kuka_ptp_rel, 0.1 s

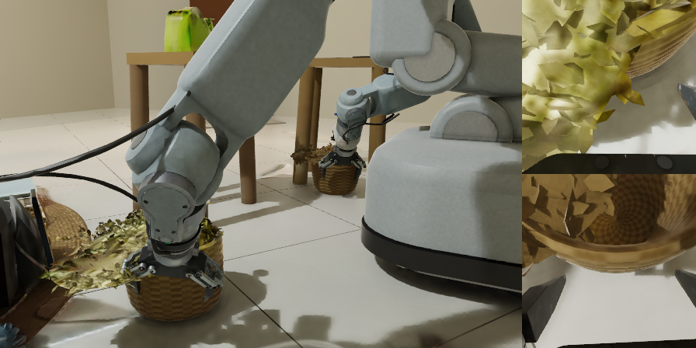R joints -86 73 1 100 63 15 76, 217 -274 61, 23 -48 -85, -90 -44 1, 101. L joints 69 -24 12 -44 -24 -39 37, 243 573 58, 37 -40 -83, -86 -48 -15, 101. Camera -152 1068 401, 43 -88 -23, -90 -44 0

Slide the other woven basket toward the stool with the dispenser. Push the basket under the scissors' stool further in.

R: PTP_REL {A1 0.37, A2 -0.31, A3 0.85, A4 -0.59, A5 1.04, A6 -0.15, A7 -0.90}
R: GRIP(101.4)
L: PTP_REL {A1 0.17, A2 0.07, A3 0.14, A4 -1.61, A5 0.36, A6 1.33, A7 -1.02}
L: GRIP(101.2)
